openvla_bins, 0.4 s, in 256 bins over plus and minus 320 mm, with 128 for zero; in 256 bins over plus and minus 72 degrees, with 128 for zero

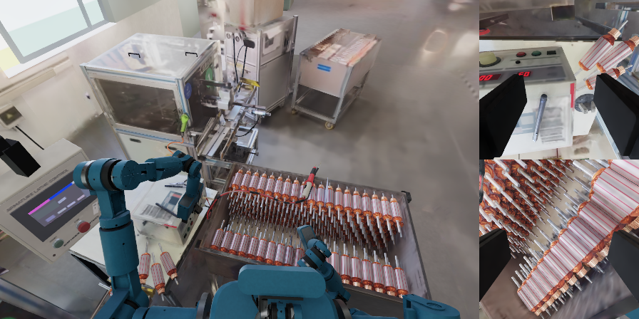R 286 361 1078, 6 24 97, 34 91 -24, 72. L -226 245 1076, -23 72 66, -31 59 -75, 51. Camera 1202, -2 -70 -71

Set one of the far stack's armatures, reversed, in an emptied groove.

120 121 134 119 128 144 255 128 128 128 128 128 128 178
